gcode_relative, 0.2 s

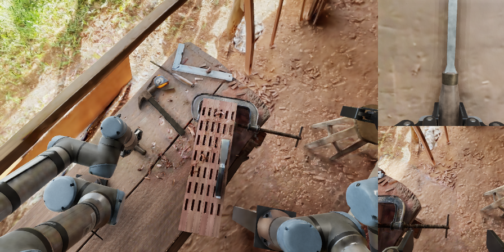R 376 -460 413, 45 0 -89, -1 -100 -1, 87. L 232 249 18, 0 0 -100, 92 -40 0, 25. Camera 80 -26 1013, 28 5 -96, 18 -98 0

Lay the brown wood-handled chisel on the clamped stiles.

T1 G91 G1 X0.0 Y0.0 Z0.0 A0.0 B0.0 C0.0 S87.6
T2 G91 G1 X0.3 Y0.2 Z2.0 A0.0 B0.0 C0.0 S0.0
